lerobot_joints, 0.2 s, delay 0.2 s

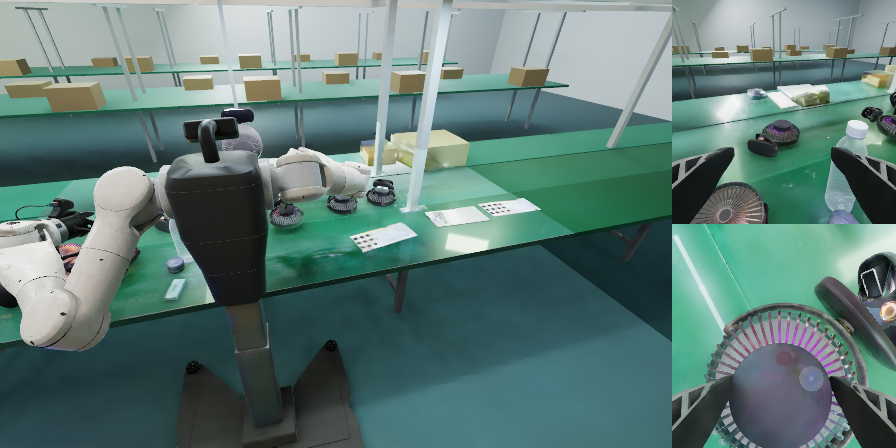R joints -33 -39 26 -85 17 51 56, 477 -205 88, 15 29 -94, 87 -49 -1, 77. L joints 147 -70 -159 -125 -47 19 -58, 258 396 283, 88 -39 -26, -40 -92 1, 82. Camera -762 -80 813, 80 -23 -55, -28 -96 1
{"right_j1.pos": -33.4, "right_j2.pos": -39.3, "right_j3.pos": 25.9, "right_j4.pos": -84.8, "right_j5.pos": 16.8, "right_j6.pos": 51.0, "right_j7.pos": 56.2, "right_grip.pos": 93, "left_j1.pos": 146.6, "left_j2.pos": -70.4, "left_j3.pos": -158.9, "left_j4.pos": -125.1, "left_j5.pos": -47.0, "left_j6.pos": 18.6, "left_j7.pos": -57.9, "left_grip.pos": 100}

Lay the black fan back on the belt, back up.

{"right_j1.pos": -22.4, "right_j2.pos": -57.8, "right_j3.pos": 20.4, "right_j4.pos": -51.4, "right_j5.pos": 11.9, "right_j6.pos": 38.5, "right_j7.pos": 62.5, "right_grip.pos": 43, "left_j1.pos": 146.6, "left_j2.pos": -70.4, "left_j3.pos": -158.9, "left_j4.pos": -125.1, "left_j5.pos": -47.0, "left_j6.pos": 18.6, "left_j7.pos": -57.9, "left_grip.pos": 100}
